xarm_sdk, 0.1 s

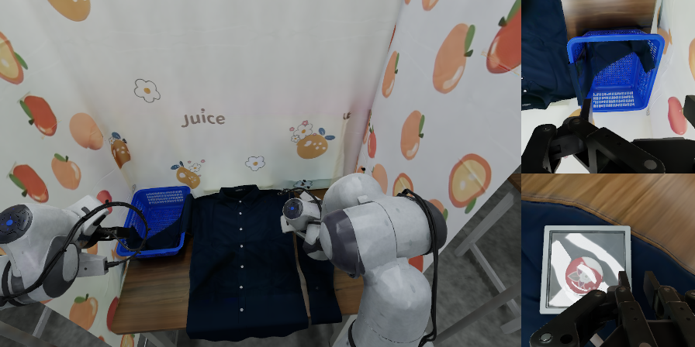R 510 -296 65, 31 -35 -88, -74 -67 0, 21. L 345 366 385, 47 1 -88, 0 100 1, 88. Camera -118 -60 1069, 70 -3 -71, -7 -100 -3
right.set_servo_cartesian([510.1, -296.4, 65.3, 179.9, -27.9, -47.6])
right.set_gripper_position(200)
left.set_servo_cartesian([344.6, 366.1, 384.7, 179.6, 28.0, -180.0])
left.set_gripper_position(849)

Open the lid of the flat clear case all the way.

right.set_servo_cartesian([509.4, -296.5, 62.1, 179.9, -27.9, -47.5])
right.set_gripper_position(202)
